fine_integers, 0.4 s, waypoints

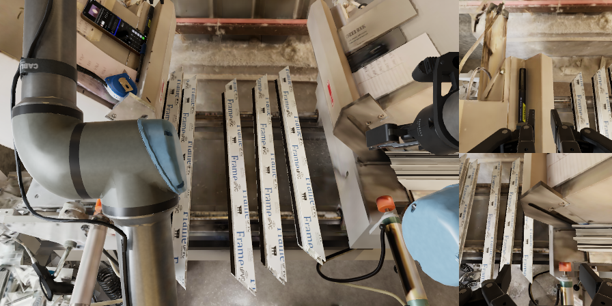R 377 -301 517, 47 2 -88, 3 -100 -1, 87. L 848 182 532, 38 0 -92, 0 -100 0, 23. Camera 11 8 975, 60 -2 -80, -1 -100 2
37658,-30052,51748,-30300,-348,-7514,8698,84790,18219,53175,30770,17,6092,2300

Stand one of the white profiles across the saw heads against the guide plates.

37659,-30051,51752,-30300,-348,-7514,8760,84124,15441,52721,30751,54,5757,2351
